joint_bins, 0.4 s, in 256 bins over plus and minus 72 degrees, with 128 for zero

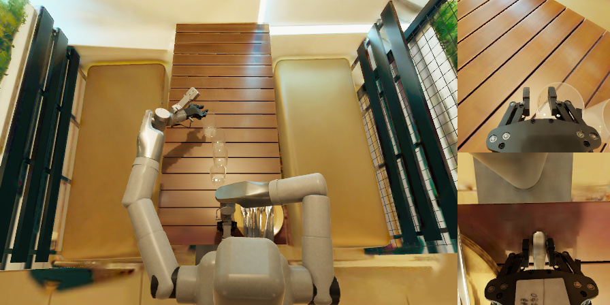R joints 93 3 -119 -98 18 -8 61, 188 53 15, -34 -1 -94, -5 100 1, 23. L joints -80 28 79 -36 -57 23 -44, 718 189 191, 59 -59 -55, -70 -71 0, 24. Camera 68 54 1231, 39 0 -92, 4 -100 1

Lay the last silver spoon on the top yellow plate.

129 129 129 127 129 128 129 0 128 128 128 128 128 128 128 88
